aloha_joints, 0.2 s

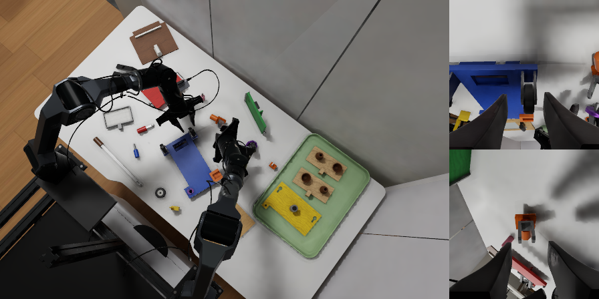R joints 22 126 -72 88 22 12, 438 -29 61, 39 59 -71, -81 -14 -57, 39. L joints -18 130 -93 -32 64 -73, 375 74 76, -18 -46 -87, 94 -33 -2, 38. Camera 204 -239 1191, 16 14 -98, 64 -77 0
[-0.317, 2.272, -1.619, -0.561, 1.111, -1.275, 0.38, 0.380, 2.201, -1.263, 1.539, 0.379, 0.216, 0.39]

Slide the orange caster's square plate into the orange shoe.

[-0.317, 2.272, -1.619, -0.561, 1.111, -1.275, 0.38, 0.406, 2.254, -1.323, 1.572, 0.346, 0.198, 0.38]
